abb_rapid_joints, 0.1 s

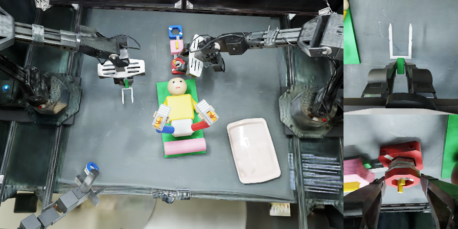R joints -23 19 21 24 20 144, 160 8 41, 7 53 -85, -99 11 -1, 43. L joints 13 -5 39 0 54 -86, 57 194 64, 0 -2 -100, -14 99 -2, 13. Camera -292 25 909, 28 0 -96, 5 -100 1
T_ROB_R: MoveAbsJ [-22.7,18.8,20.9,23.8,19.6,144.4], vmax, fine, tool0;
T_ROB_R: g_MoveTo 43.5;
T_ROB_L: MoveAbsJ [13.2,-5.5,39.1,0.2,53.9,-85.5], vmax, fine, tool0;
T_ROB_L: g_MoveTo 13.1;

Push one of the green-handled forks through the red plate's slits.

T_ROB_R: MoveAbsJ [-22.8,19.6,21.8,23.2,20.0,145.0], vmax, fine, tool0;
T_ROB_R: g_MoveTo 0.0;
T_ROB_L: MoveAbsJ [14.7,-4.5,38.2,0.4,53.8,-94.7], vmax, fine, tool0;
T_ROB_L: g_MoveTo 0.0;
